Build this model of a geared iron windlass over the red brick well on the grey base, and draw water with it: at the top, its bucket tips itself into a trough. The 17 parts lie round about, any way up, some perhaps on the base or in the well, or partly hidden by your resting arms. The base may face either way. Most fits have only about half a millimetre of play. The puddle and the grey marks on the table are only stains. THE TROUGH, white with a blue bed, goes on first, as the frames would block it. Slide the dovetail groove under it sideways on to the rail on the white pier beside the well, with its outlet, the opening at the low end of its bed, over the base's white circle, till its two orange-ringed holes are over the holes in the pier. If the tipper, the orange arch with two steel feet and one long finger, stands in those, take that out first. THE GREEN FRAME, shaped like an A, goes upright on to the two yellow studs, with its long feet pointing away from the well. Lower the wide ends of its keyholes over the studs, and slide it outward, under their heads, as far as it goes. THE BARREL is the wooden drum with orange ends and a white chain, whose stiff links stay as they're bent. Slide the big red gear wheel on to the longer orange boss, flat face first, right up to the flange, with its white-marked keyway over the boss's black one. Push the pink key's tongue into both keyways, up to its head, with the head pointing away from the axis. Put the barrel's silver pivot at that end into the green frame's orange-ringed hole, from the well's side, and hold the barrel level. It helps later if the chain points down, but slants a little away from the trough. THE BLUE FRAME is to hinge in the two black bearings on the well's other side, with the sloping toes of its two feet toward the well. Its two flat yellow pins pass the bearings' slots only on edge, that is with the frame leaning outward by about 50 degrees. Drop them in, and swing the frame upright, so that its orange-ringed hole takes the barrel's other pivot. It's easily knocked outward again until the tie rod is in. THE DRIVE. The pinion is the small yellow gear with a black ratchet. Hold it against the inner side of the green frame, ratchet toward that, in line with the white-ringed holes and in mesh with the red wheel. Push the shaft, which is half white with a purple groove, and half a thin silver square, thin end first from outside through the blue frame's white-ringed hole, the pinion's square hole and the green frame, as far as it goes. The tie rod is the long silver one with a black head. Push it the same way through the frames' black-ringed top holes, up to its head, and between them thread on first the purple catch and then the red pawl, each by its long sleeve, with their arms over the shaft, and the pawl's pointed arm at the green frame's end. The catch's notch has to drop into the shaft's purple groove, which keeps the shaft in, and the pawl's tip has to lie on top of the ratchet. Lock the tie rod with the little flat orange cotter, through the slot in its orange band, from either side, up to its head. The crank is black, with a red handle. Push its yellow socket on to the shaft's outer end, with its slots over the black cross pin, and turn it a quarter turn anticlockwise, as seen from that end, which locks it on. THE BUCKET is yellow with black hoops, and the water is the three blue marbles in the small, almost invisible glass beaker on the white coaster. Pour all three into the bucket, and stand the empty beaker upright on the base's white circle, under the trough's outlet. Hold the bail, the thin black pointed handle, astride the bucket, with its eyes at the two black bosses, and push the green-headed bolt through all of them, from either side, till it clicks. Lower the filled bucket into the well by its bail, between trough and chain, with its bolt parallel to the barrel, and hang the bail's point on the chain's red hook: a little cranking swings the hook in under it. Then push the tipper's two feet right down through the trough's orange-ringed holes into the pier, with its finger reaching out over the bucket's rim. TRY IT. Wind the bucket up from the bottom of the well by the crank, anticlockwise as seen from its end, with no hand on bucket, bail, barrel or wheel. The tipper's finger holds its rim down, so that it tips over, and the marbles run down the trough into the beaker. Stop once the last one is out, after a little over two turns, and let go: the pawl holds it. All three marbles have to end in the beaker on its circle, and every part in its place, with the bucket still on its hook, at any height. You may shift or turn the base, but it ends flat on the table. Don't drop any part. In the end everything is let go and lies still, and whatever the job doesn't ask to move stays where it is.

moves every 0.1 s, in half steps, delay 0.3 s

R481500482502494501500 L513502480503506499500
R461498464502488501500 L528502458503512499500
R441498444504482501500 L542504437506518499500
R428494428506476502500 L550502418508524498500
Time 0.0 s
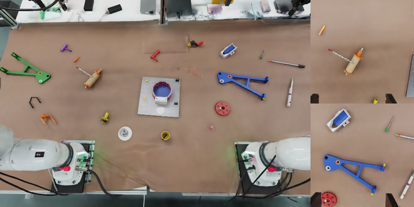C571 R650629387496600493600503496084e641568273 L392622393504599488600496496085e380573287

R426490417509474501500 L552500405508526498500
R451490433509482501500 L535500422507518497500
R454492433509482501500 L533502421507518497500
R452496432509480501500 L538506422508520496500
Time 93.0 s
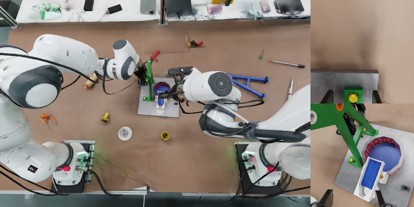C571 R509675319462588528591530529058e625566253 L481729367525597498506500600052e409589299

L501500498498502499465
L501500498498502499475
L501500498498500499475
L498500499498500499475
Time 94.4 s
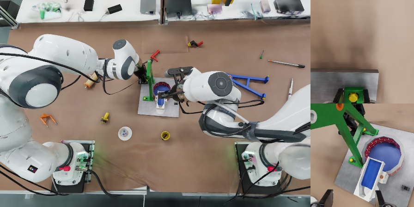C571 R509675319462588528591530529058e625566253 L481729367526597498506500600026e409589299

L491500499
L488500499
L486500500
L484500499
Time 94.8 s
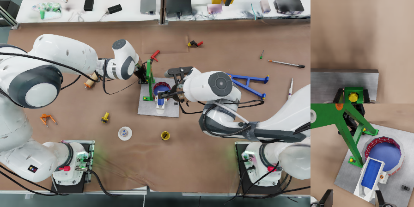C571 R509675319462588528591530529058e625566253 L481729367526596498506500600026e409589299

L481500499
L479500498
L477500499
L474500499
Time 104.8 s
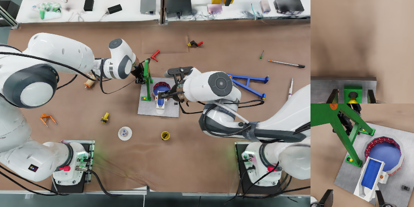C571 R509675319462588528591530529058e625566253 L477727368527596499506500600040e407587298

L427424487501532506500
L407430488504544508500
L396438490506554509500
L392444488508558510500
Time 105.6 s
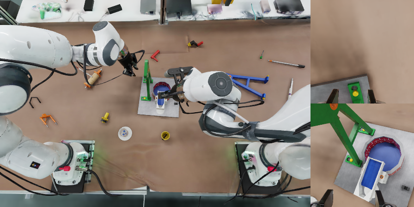C571 R509675319462588528591530529058e625566253 L464708371525597495532496595040e397577290

L407468488506560509516
L407470488507560507500
L407472488507560507500
L407474488508560510500
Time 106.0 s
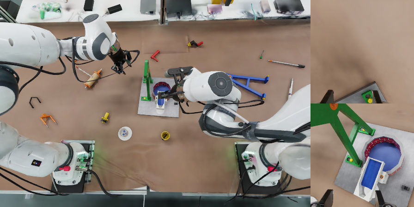C571 R509675319462588528591530529058e625566253 L453703372521598493557494582055e393574287

L407474488508560510500
L410476488508560510500
L410478488506560509500
L410480488506560509500
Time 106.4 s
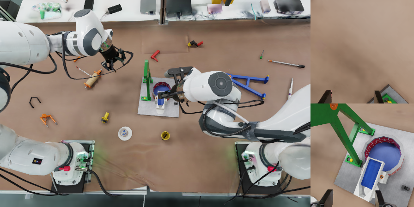C571 R509675319462588528591530529058e625566253 L442700373517598492578492562057e390573284

L410484488506560509500
L410484488508560510500
L411488486508560510500
L412488484506560509500
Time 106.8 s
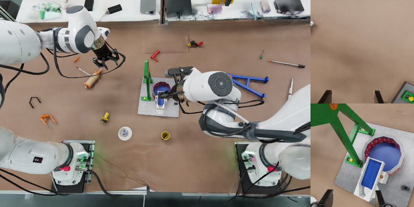C571 R509675319462588528591530529058e625566253 L432698374513599492591492541057e388571283

L412492487507560507500
L412494487507560507500
L411498489509560508500
L412502492509560508500
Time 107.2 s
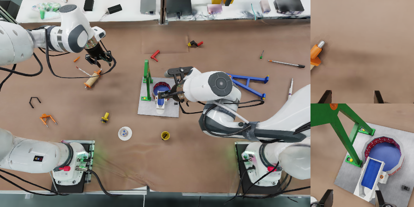C571 R509675319462588528591530529058e625566253 L420697375508599494599493509057e385570281

L413510493509560508500
L415514494509560508500
L421520493509556508500
L431522492509548508500
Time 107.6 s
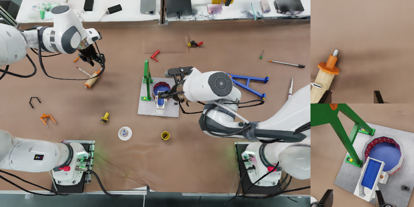C571 R509675319462588528591530529058e625566253 L409698375504600495598495481057e383570279

L443520491507538507500
L459520489504528505500
L471520490502520504500
L477522492502514504500
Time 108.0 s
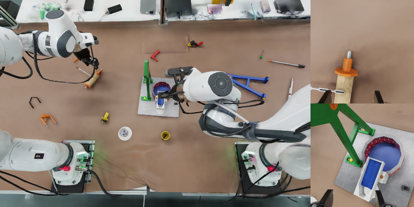C571 R509675319462588528591530529058e625566253 L401701376501600498591498459057e382569279

L479524496502512504500
L479526496502510504500
L479526498501510506500
L478526497501510506500
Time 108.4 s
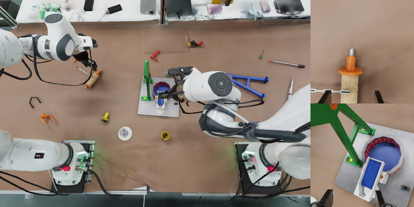C571 R509675319462588528591530529058e625566253 L398704375501600500587499451057e381569280

L479520498499508504500
L482514498501508503500
L482508498501508503500
L482506498501506503500
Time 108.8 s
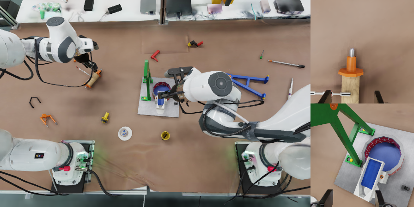C571 R509675319462588528591530529058e625566253 L397707375500600500586500449057e381570281

L482504498501506503500
L483504496501506503500
L485504497501506503500
L485504497501506503500
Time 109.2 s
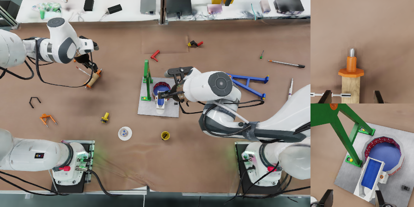C571 R509675319462588528591530529058e625566253 L397708375500600500586500449057e381570282

L485504497501506503500
L485504497501506503500
L485504497501506503500
L485504497501506503500
L489504498
L495502497
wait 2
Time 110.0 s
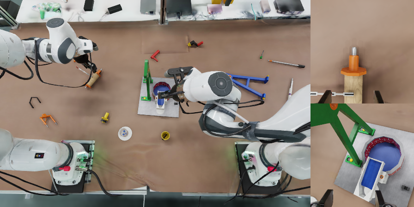C571 R509675319462588528591530529058e625566253 L395708375500600501585500448057e381570282

hold
L498520499
L498540499
L498556499
L497562501
L499556502
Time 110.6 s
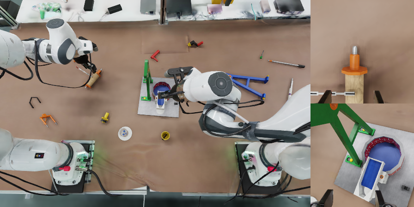C571 R509675319462588528591530529058e625566253 L395709375499600501584501446057e381571283

L499544504
L499534504
L501528506
L501526506
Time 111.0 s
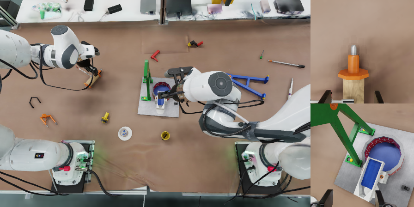C571 R509675319462588528591530529058e625566253 L394718374500600501584501446057e381573287

L501526506
L501522506
L501520506
L501518506
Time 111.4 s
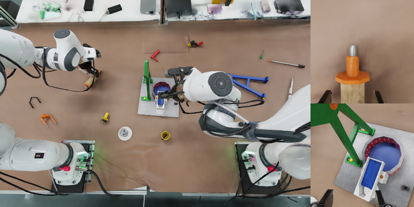C571 R509675319462588528591530529058e625566253 L394722374500600501584501446057e381575290

L501516506
L501516506
L502516508
L502512508
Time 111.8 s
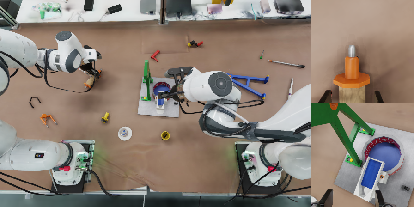C571 R509675319462588528591530529058e625566253 L394725374500600501584501445057e381576292

L502508508
L502504508
L502502508
L503502507
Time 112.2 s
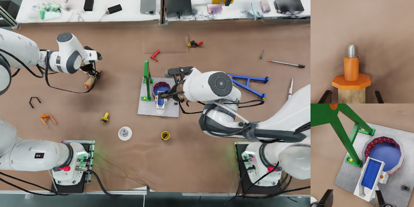C571 R509675319462588528591530529058e625566253 L394727374500600501584501445057e381577294

L504502505
L503502502
hold
hold
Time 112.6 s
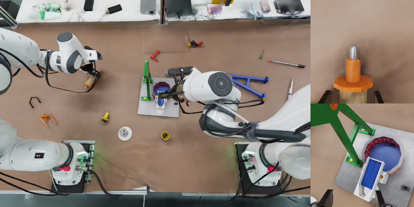C571 R509675319462588528591530529058e625566253 L394727375500600501584501446057e381577294

hold
hold
hold
hold
hold
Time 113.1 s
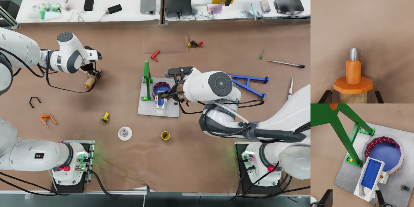C571 R509675319462588528591530529058e625566253 L394727375499600501584501446057e382577295

hold
hold
L498500499499500502460
L501500498499500502460
L501500498499500502460
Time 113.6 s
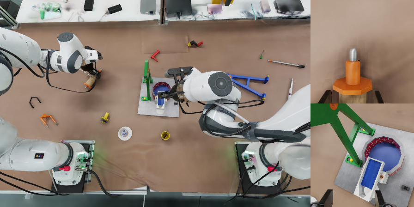C571 R509675319462588528591530529058e625566253 L394727375499600501584501446057e382577295

L501500498499500502460
L501500498498500499465
L501500498498500499465
L501500498498500499465
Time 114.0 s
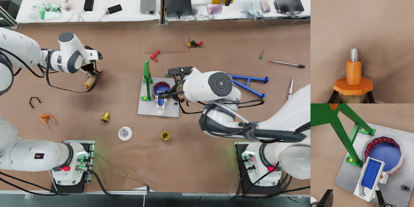C571 R509675319462588528591530529058e625566253 L394727375499600501584502446036e382577295

hold
hold
hold
hold
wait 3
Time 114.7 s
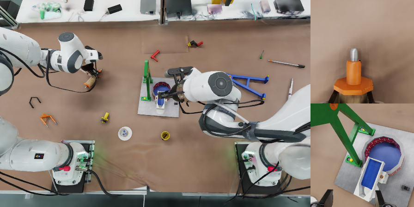C571 R509675319462588528591530529058e625566253 L394727375498600501584502446036e382577295

hold
R525490502498498496526 L501482498
R547478505496498492526 L501466498
R577480508493498488525 L501454498
R597482507494500487513 L501444498
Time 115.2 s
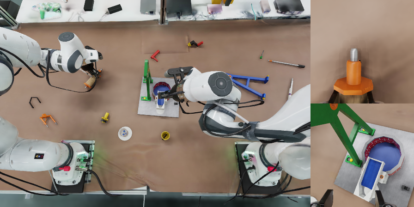C571 R509675319462588528591530529058e625566252 L394727375498600501584502446036e382577295

R607488502494500487500 L502440497
R585494495497500491500 L502448494
R585500492494500491500 L502450494
R587508493492500490500 L503450492
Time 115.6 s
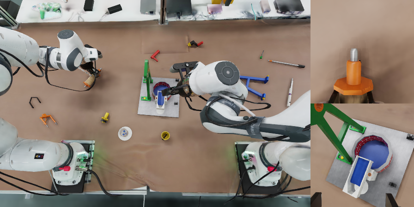C571 R518674322466591523592527529084e628566248 L394724376498600499584502447036e382577293

R599512496491500489500 L503448492
R580510496494500491500 L503454492
R582512497494498491500 L503452492
R584514494492498490500 L503450492
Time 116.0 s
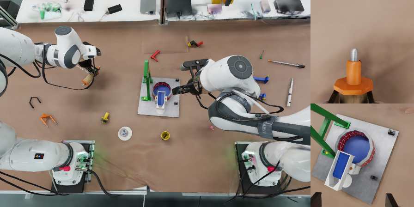C571 R529674322470593521593523528084e633565243 L394720376497600500585502447036e382575290

R595518494491498489500 L503448492
R577512493493500493500 L503454492
R578514495493500493500 L504462493
R584518494492498490500 L504472493
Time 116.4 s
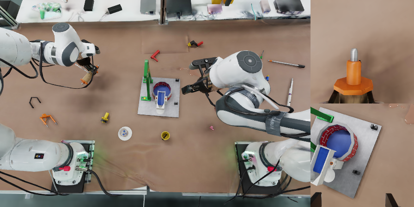C571 R541676324476595518594519528084e636566240 L394716376497600500585502447036e382573288

R594522496491498489500 L504480493
R579518497494498491500 L503482492
R581520501494500491500 L503484492
R587524503493500488500 L503484492
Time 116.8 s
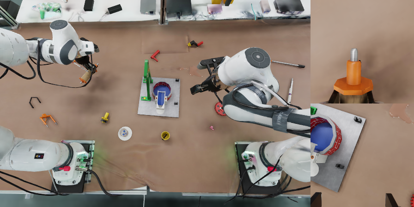C571 R554680325481597514595515527084e639566237 L394712376497600500585502447036e381572285

R598530505492500487500 L503484492
R583524505495498489500 L503484492
R585528506496498488500 L503484492
R588532506496498488500 L503484492
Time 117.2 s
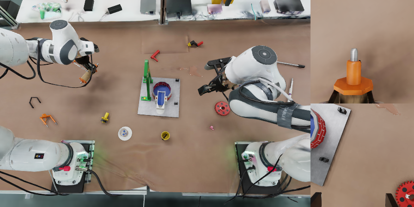C571 R564684325485598509596512527084e641566236 L394712376497600500585502447036e381572285

R598538505494498487500 L500486493
R583532505496498488500 L500492493
R580538506496498488500 L500496493
R578546506494498487500 L500500493
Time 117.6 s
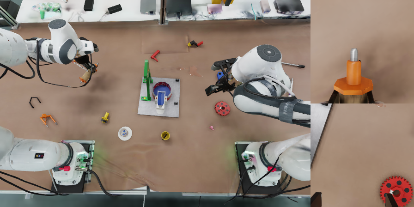C571 R575689326489599506596509527084e641566236 L394711376499600500584501447036e381571284

R582558507494498487500 L501500496
R568552507495498489500 L501500496
R555562511494498491500
R543568512497496493500
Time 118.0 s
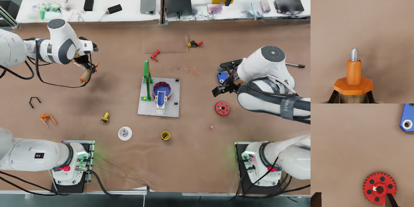C571 R586694327494600503596505526084e641566237 L394710375499600500584501446036e381571283

R536572514497496493500
R533568512497496493500
R524562511499498494500
R517554511
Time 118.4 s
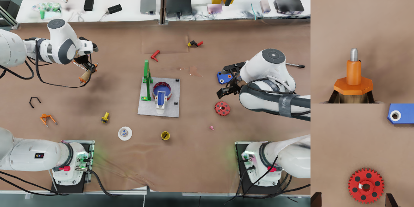C571 R594700327497600501596503526084e639566240 L394710375499600500584501446036e381571283

R511546509
R509540508
R507536507
R507536507
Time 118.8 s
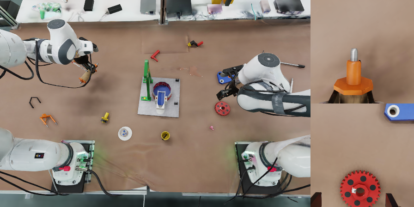C571 R596708327498600500596502527084e637565247 L394710375499600500584501446036e381571283

R508536506
R508534506
R507530504
R507524504
